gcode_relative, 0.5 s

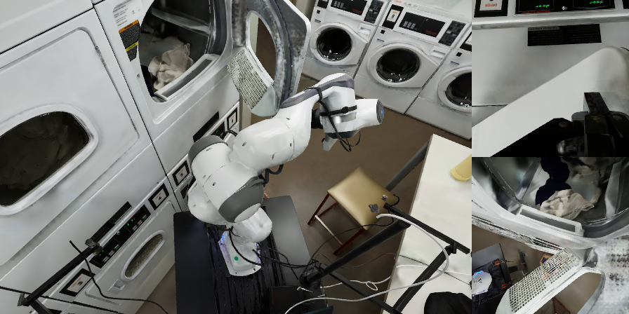R 291 -255 1519, 58 48 -66, -63 78 1, 0. Camera -351 84 2283, 56 -11 -82, -19 -98 0

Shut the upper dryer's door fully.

G91 G1 X-2.2 Y74.1 Z-0.2 A-1.6 B1.5 C3.7 S0.0
